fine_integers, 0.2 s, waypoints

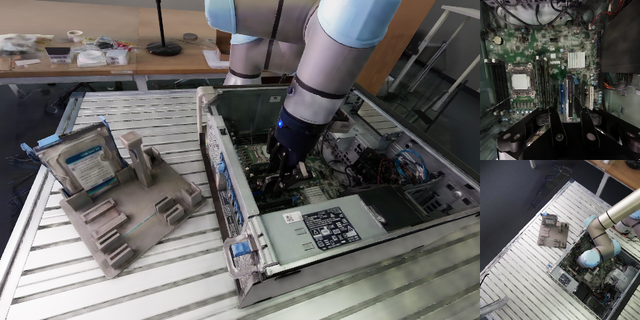R 458 -76 80, -1 -4 -100, 100 -3 -1, 39. Camera 688 -268 414, -64 28 -72, 29 95 12
45762,-7631,7999,22378,21758,-577,3939

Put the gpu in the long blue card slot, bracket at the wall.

45762,-7635,10733,22428,21809,-571,8013
